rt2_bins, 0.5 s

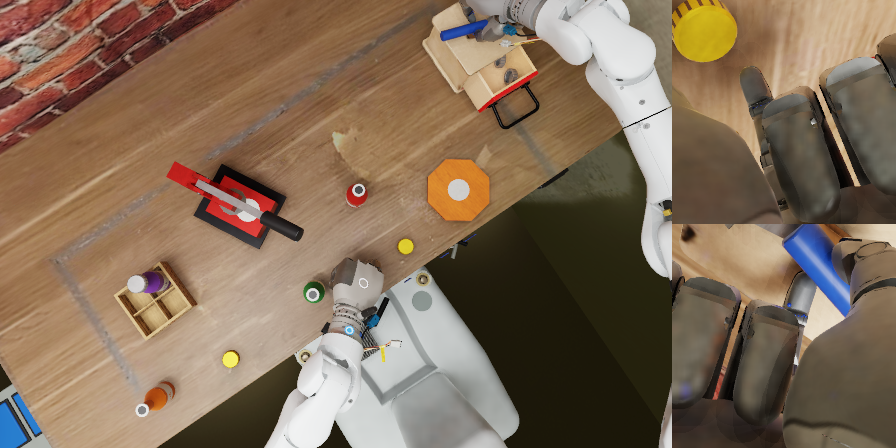R 677 -503 120, -5 -21 -98, -96 29 -1, 15, tips -62 -150 229, -60 -174 231, -33 -144 134, -12 -146 130, 7 -153 122. L 371 -29 37, 11 13 -99, 76 -65 0, 53, tips -60 133 220, -60 198 221, -24 149 122, -4 151 119, 16 156 110. Camera 450 -7 979, 6 -5 -100, -55 -83 1

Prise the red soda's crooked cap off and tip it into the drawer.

0 128 129 128 128 127 128 166 125 134 130 126 124 129 128 128 128 128 128 128 128 128 128 128 128 128 128 128 128 116 128 128 128 128 128 128 128 128 128 128 128 128 128 128 128
